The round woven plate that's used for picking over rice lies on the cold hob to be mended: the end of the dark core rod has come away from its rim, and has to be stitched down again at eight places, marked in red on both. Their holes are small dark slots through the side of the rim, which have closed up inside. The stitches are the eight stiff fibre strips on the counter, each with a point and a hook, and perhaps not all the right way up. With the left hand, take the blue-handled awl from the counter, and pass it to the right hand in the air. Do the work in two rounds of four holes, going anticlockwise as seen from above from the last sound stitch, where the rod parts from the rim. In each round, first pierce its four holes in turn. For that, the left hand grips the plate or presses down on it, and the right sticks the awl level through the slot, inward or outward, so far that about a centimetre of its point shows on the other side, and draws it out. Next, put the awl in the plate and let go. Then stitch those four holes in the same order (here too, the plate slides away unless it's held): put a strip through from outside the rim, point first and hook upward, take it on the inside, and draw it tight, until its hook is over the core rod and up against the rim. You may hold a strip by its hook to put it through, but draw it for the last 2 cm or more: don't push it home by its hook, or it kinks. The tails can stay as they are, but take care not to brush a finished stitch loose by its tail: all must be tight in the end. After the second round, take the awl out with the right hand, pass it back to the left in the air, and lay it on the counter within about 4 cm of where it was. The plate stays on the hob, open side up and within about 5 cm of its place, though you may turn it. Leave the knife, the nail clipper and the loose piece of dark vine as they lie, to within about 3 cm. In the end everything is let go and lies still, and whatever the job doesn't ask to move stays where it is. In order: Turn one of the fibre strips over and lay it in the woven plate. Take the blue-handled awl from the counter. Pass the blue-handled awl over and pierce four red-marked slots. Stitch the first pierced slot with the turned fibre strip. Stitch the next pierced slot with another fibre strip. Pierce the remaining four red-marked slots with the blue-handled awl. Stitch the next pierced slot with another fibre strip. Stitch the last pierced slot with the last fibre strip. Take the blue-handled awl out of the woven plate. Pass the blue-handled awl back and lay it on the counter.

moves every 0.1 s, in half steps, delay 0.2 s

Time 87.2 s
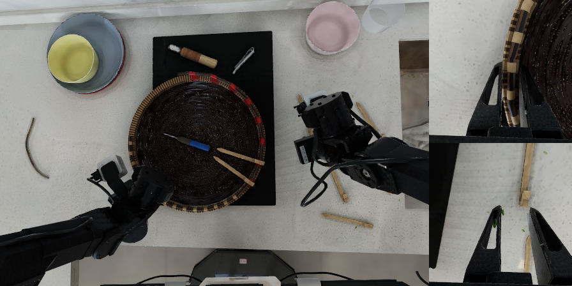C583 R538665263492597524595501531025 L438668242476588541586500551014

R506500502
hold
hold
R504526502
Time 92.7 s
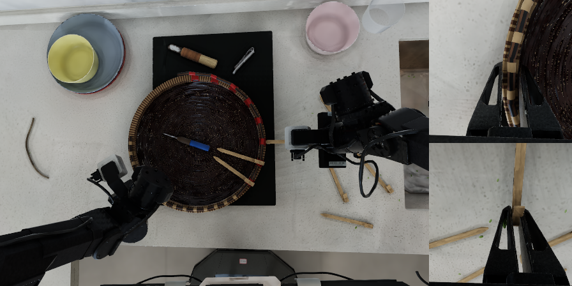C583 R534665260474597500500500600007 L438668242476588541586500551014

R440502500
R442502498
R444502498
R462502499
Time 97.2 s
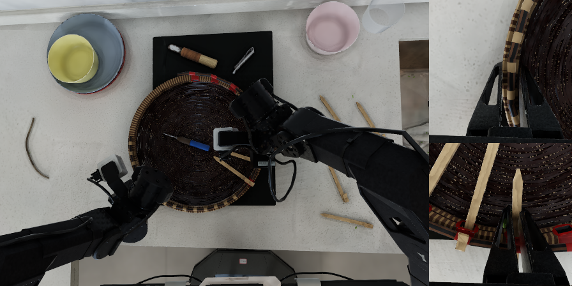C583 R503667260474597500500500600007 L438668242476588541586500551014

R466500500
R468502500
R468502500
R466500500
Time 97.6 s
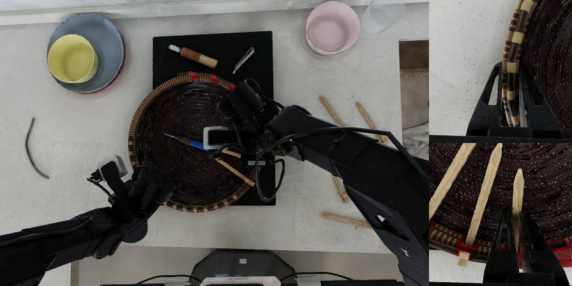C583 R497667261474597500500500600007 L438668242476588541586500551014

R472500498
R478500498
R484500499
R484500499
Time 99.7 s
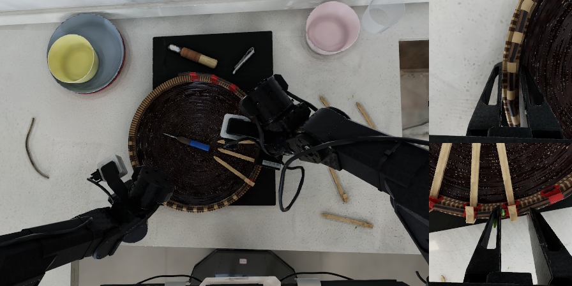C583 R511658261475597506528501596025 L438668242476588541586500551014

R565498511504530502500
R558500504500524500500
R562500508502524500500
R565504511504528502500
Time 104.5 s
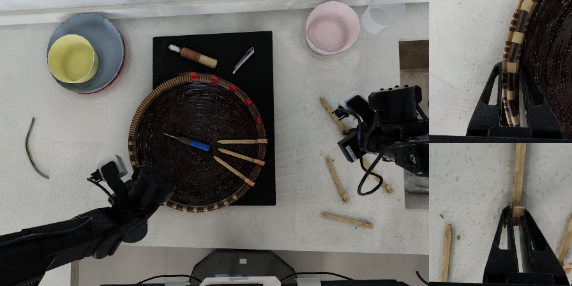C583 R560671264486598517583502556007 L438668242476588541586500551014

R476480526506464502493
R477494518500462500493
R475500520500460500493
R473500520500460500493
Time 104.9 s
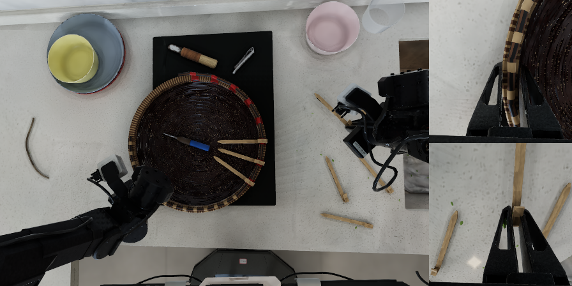C583 R556664269481597518567500574007 L438668242476588541586500551014

R473500520500462500493
R473500520500462500493
R475500520500460502493
R475502520498460502493
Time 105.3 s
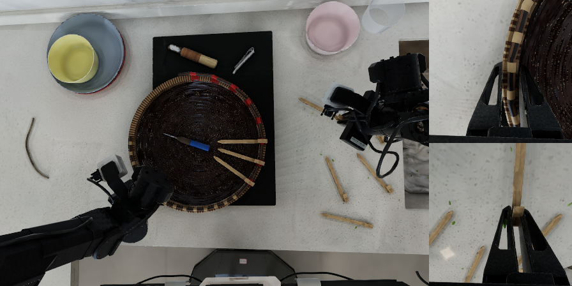C583 R551664274476597511540499592007 L438668242476588541586500551014

R475502520498462500493
R473502520500462500493
R473502518500460500493
R473502518500460500493
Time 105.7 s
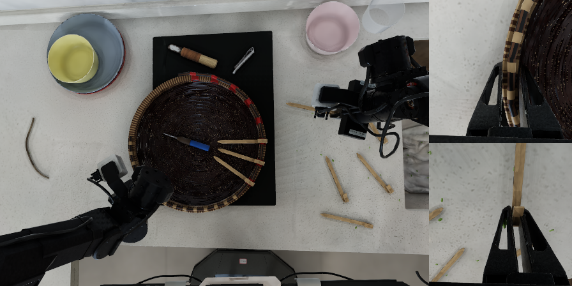C583 R547664277475597504513499599007 L438668242476588541586500551014

R473502520498460500493
R473504520498460502493
R475504518500464502493
R479506515498470500493
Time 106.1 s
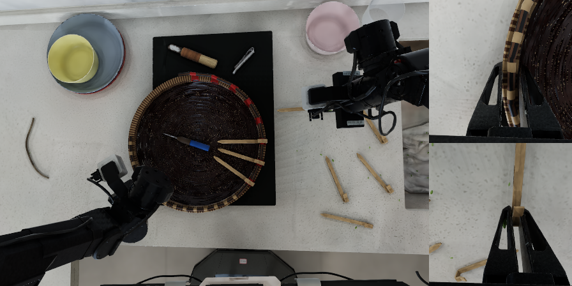C583 R543664281474597497485499599007 L438668242476588541586500551014

R481504511498476500493
R481506507500486500493
R482506499500494500493
R480504497500494500493
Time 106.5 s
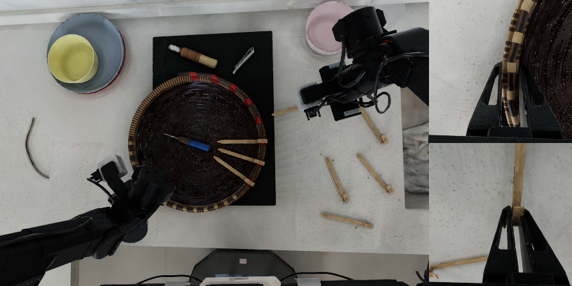C583 R540664283475596493472500596007 L438668242476588541586500551014

R482500499
R488500499
R494498500
R496498502
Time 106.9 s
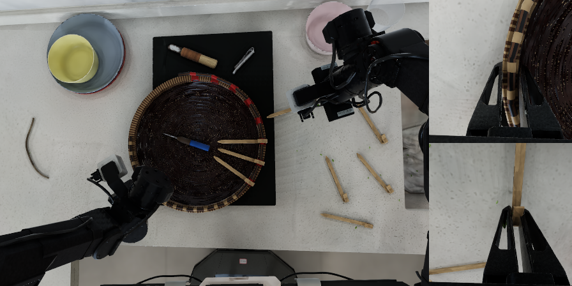C583 R537665282475596492470500595007 L438668242476588541586500551014

R496498502
hold
hold
hold
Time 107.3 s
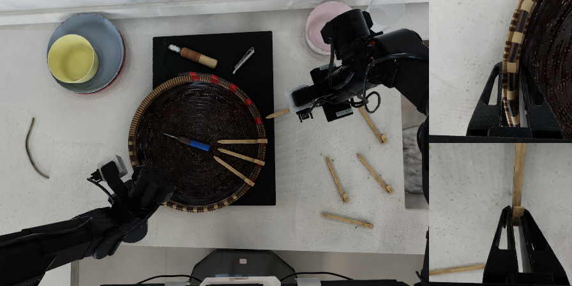C583 R537665282475596492469500595007 L438668242476588541586500551014

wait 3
R490498497
R480498493
R475498490
R473498490
R469500490
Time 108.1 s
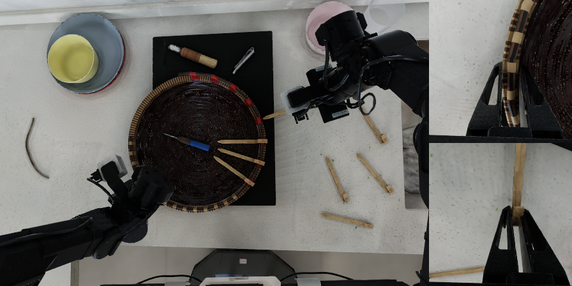C583 R534665281475597492469500595007 L438668242476588541586500551014

R459500487
R443500482
R431502479500496506493
R439504480
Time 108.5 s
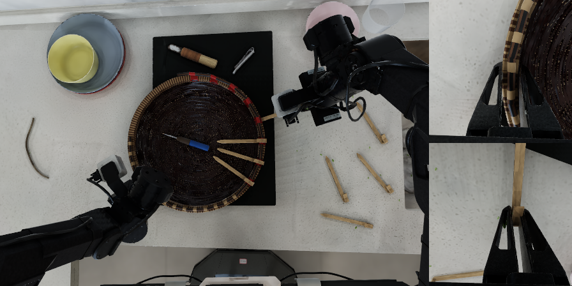C583 R527664278476597492470500595007 L438668241476588540586501551014

R445504480
R463502487
R478502492
R492502499500500500515
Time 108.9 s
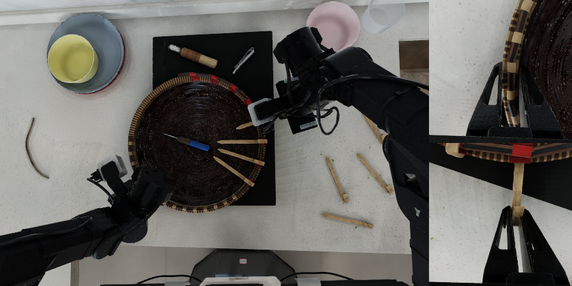C583 R518665275475597492469500595007 L438668241476588541586501550014

R498502500500500500515
R498502500500500500512
hold
hold
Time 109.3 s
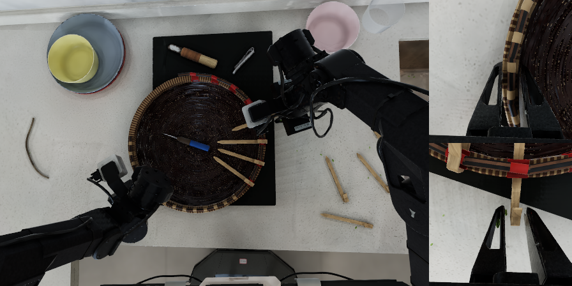C583 R517664275475596492469500595021 L438668241476588541586501550014

hold
hold
R490468497
R478434492
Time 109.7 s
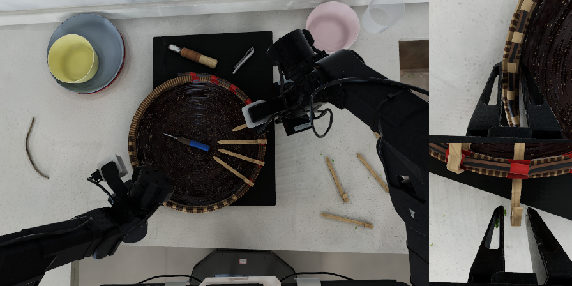C583 R517665275475596492469500595021 L438668241476588541586501550014

R457444489
R447470488
R451494487
R461504485
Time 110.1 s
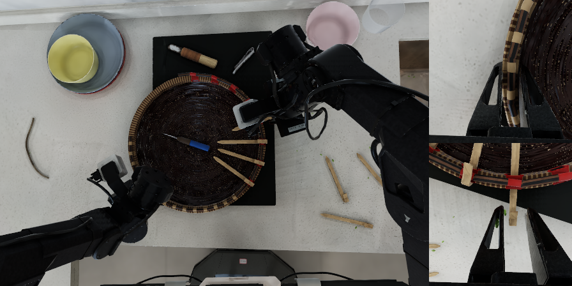C583 R511656274474596493470499595021 L438668241476588541586501550014

R475504490
R484510493
R490516497
R492518497
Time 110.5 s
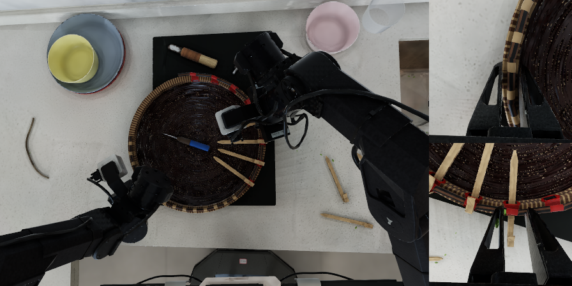C583 R505656271475596492469500595021 L438668241476588541586501550014

R492518495
R492516495
R492516495
R492514497
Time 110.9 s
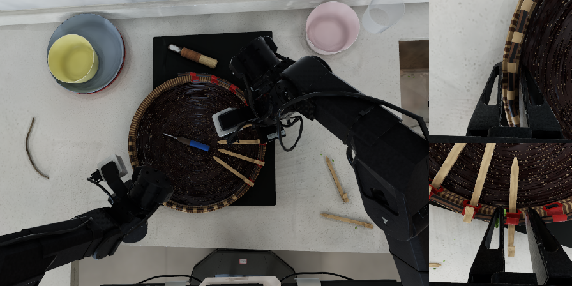C583 R504659271475596492469500595021 L438668241476588541586501550014

R496510498
R498504500
hold
hold
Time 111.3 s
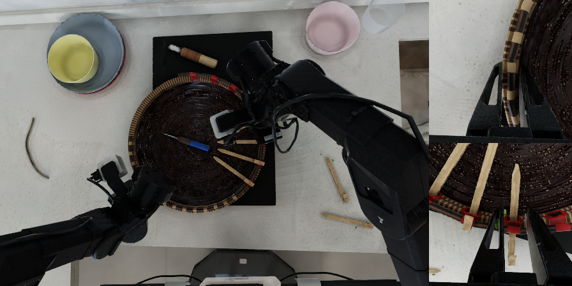C583 R503661270475596492469500595021 L438668241476588541586501550014

hold
R500522500
R500544500
R502540496
R504524494
R502508498500498500478
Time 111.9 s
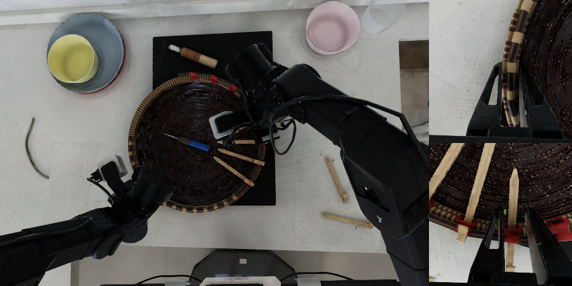C583 R502667270475596492469500595021 L438668241476588541586501550014

R500500502500498500478
R500498502500500500490
R502496504500500500493
R502498502500500500493
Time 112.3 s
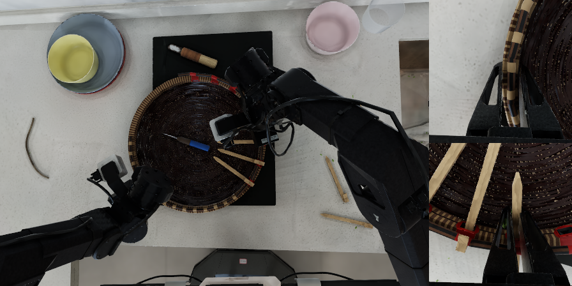C583 R502667270475596492468500595007 L438668241476588541586501550014

R500500502500500500493
R490498499
R478498494
R470498492
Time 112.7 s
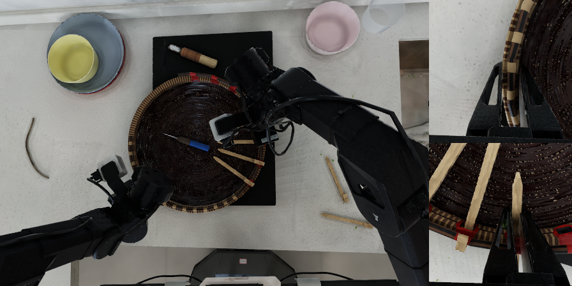C583 R502667270475597491468501595007 L438668241476588541586501550014

R465500490
R465500488
R467500488
R467500488
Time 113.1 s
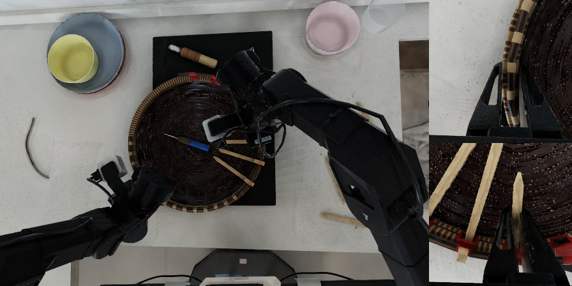C583 R497667269476597492469500595007 L438668241476588540586500551014

R465498488
R473500490
R478500492
R484500493
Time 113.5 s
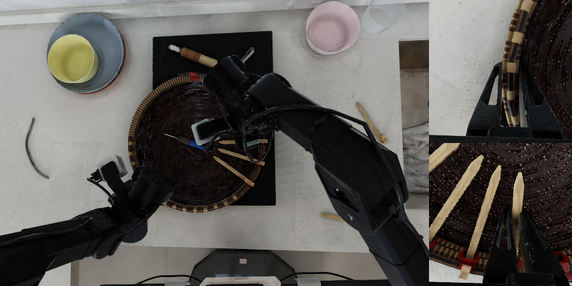C583 R492667267477597492469501595007 L438668241476588541586500551014

R486498493
R486496493500498504514
R486496493500498504511
R486496493502498504508
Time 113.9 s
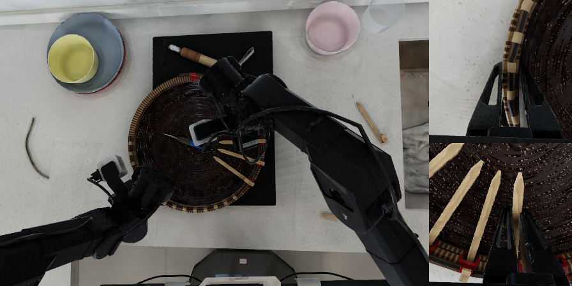C583 R492667267476597492469501595013 L438668241476588541586500551014

R496498498
hold
hold
R504476502
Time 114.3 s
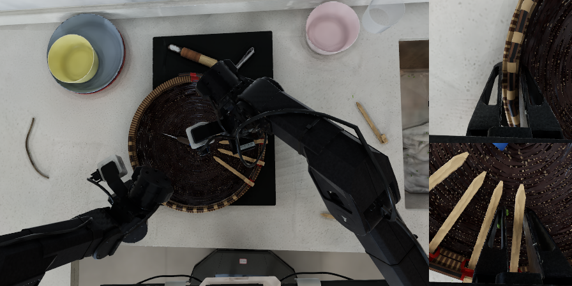C583 R490668266475597492468500595017 L438668241476588541586500551014

R508456503
R519440509
R531436514
R525460512
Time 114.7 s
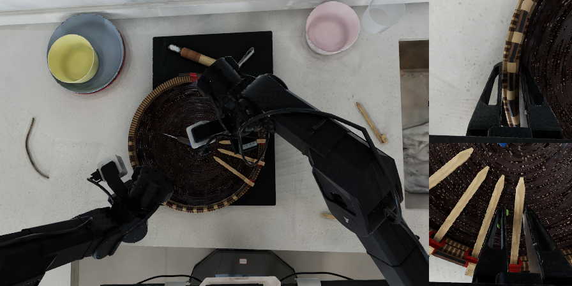C583 R492662266476597491468500595017 L438668241476588541586500551014

R511480509
R502496504
R502502500
R502504498
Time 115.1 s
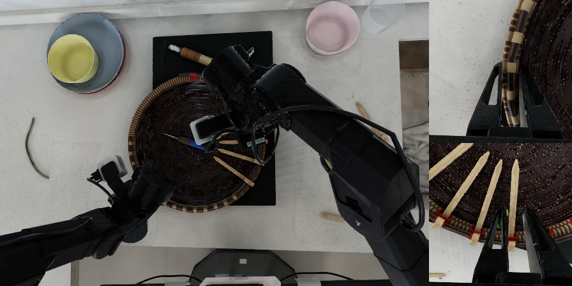C583 R494655268474596493468499595017 L438668241476588541586500551014

R502506498
hold
hold
hold
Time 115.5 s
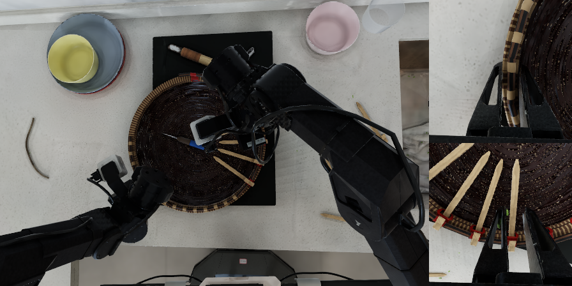C583 R494656268475596492468499595017 L438668241476588541586500551014

R478504494500514504517
R457506491499528510517
R445504490499530514509
R441496486501528516500
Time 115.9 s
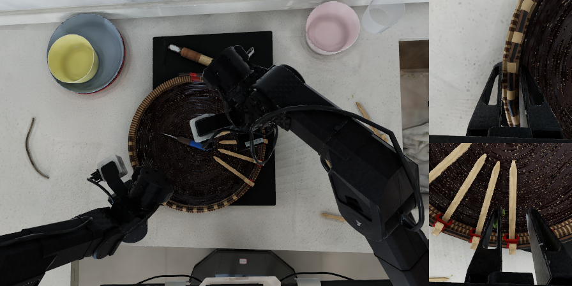C583 R492658268472596494479500598032 L438668241476588541586500551014

R443496490503530514500
R445498488503530514500
R443498488503530514500
R445498488501530514500
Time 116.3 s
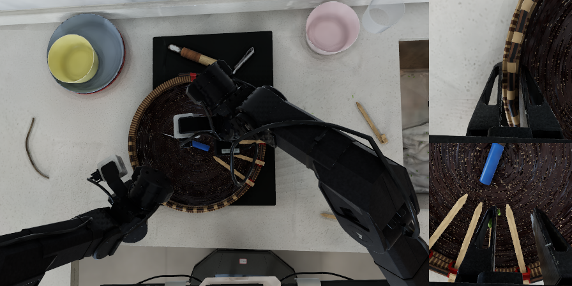C583 R481659266462593502501499600033 L438668241476588541586500551014

R465496492501516510500
R468498492501514508500
R466500494501518508500
R466500496501518508500
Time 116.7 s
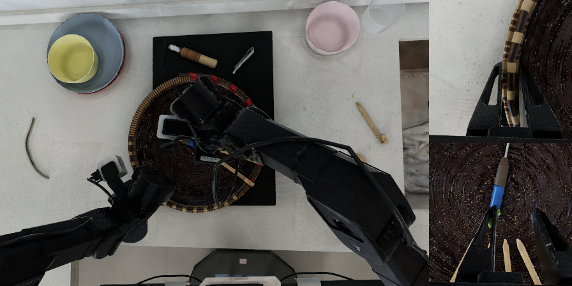C583 R473659264457590508517500599033 L438668241476588541586500551014

R476500492502510504500
R482506493502508502500
R484510495500508504500
R484512493500506504500
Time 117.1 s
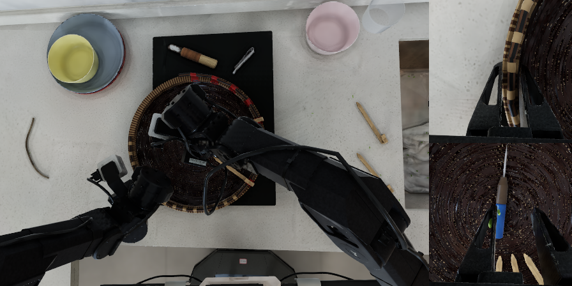C583 R468659264455588514527499596033 L438668241476588541586500551014

R486514495500506502500
R486512495500506502500
R486512495500506502500
R488508495500506502500
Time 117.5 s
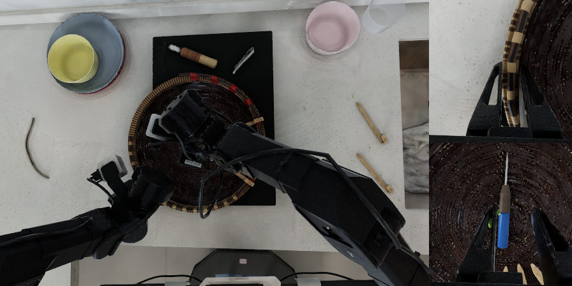C583 R466661264453587515531500595033 L438668241476588541586500551014

R492506495
R496502498
hold
hold
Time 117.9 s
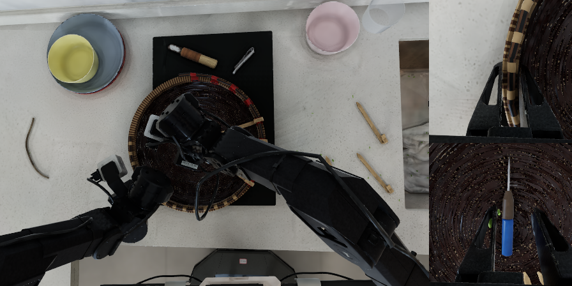C583 R465663263453587516533500594033 L438668241476588541586500551014

hold
R494528496500498500500
R489556491500496500500
R495564490
R501556490
R500532496
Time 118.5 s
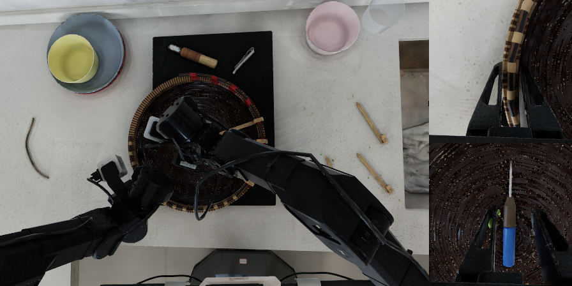C583 R463669262452586516532500595033 L438668241476588541586500551014

R500516498
R502506502
R502504502
R502500504502500500466
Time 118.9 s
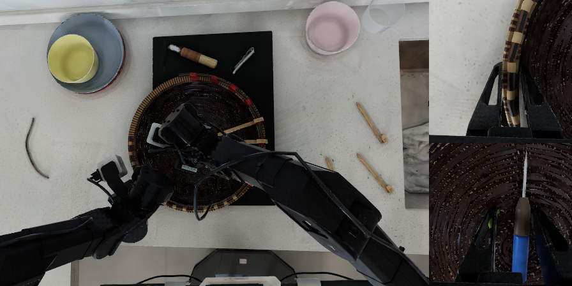C583 R462673261453587515532500595033 L438668241476588541586500551014

R502500504502500500466
R502500502500500500480
R502500502500500500487
R502500502500500500487
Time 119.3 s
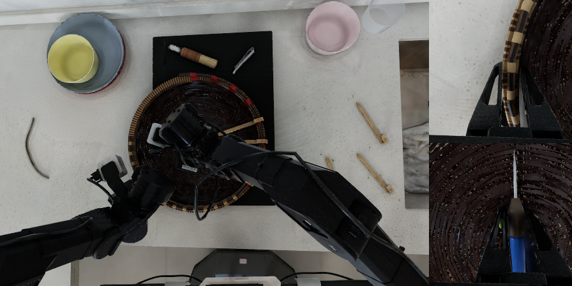C583 R462673261452586516532500595013 L438668241476588541586500551014

R502500502500500500487
R502470502
R500440502
R496416502
R498404504504502506490 L498500504500504500490
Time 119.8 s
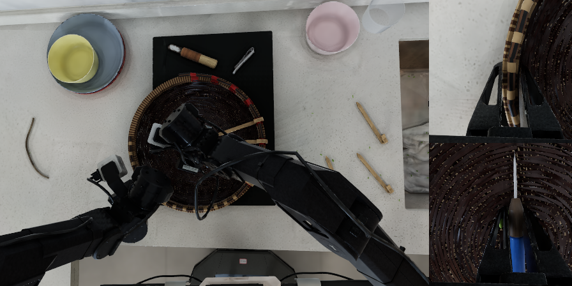C583 R464670261455588514531501595013 L438668241476588541586500551014

R502402498504502506490 L495498508500508500490
R506420496 L493498508
R529444488502508504490 L491498511500508500490
R552466478502514502490 L487498517500512500490
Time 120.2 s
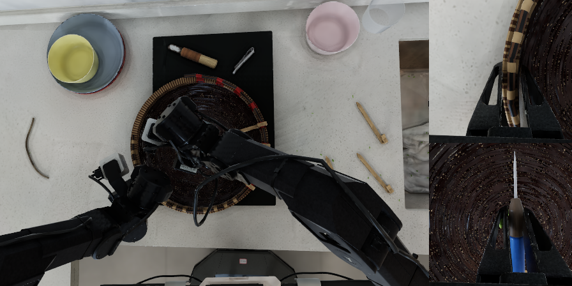C583 R466656261453587517534500594013 L439668243479588542589501545014

R562476472500514500490 L485498517500510500490
R562474472502514504490 L485498517500510500490
R564474474504516504490 L485498521502512500490
R570478471502516502490 L482498523502514500490
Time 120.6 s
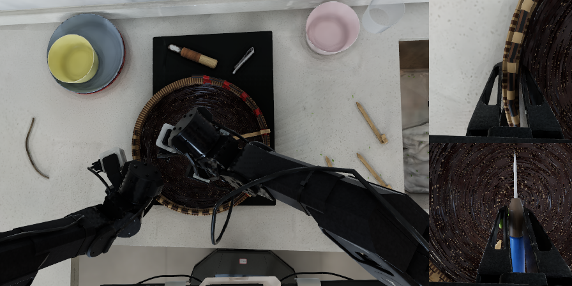C583 R476655257456587520541500591013 L438668245483589543593501536014

R568478473502516504490 L482498525502514500490
R570478473502516504490 L482498527502514500490
R570480471502516504490 L484498529502514500490
R541482483502510504490 L483498537502518500490
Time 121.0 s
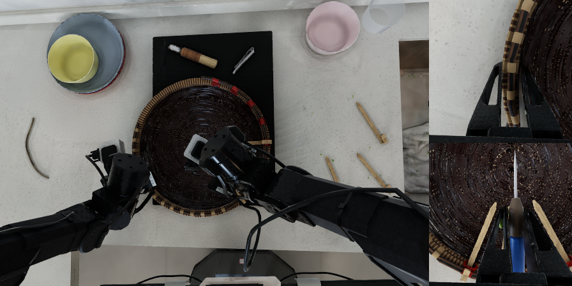C583 R489654250458587524551500586013 L437668250489589545597500523014

R514484495 L483498545502524500490
R500488504 L484498553502528500490
R498494502 L488498557502528500490
R498496502 L492498560502528500490
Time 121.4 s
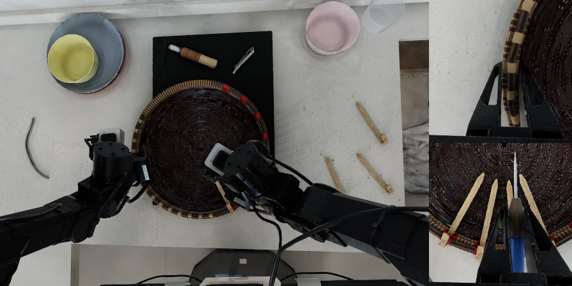C583 R494652248458587526554501584013 L435668258501589545600500499014

R500496502 L494498560502530500490
L498498560502532500490
L502498560502532500490
L506498561502532500490
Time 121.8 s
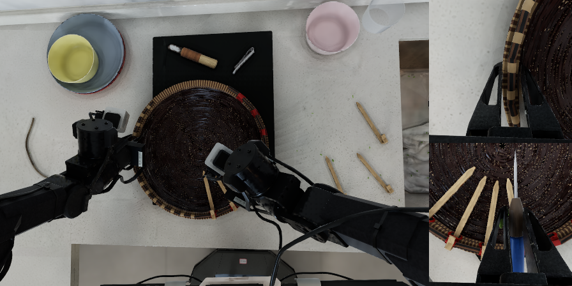C583 R494652248458587527554501584013 L436668267511589544597499476014

L510498561502532500490
L512498559502532500490
L514498553502528500490
L507498537502516500490
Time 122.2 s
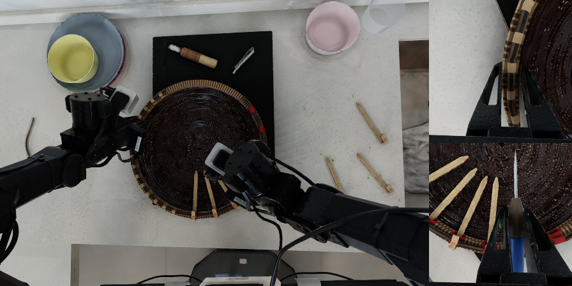C583 R494652248458587527554501584013 L440668278524589539586499449014

L506498530502514500490
L508498529500516500490
L508498529500514500490
L503498520502506500490
